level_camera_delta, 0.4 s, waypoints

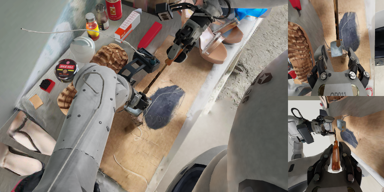R 80 757 506, -60 43 -68, 29 90 31, 16. L -12 807 407, 34 86 37, 73 0 -68, 69. Camera 869, 0 89 45, 100 0 0

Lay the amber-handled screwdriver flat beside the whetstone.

R498498502501501501484 L523464530499500501485
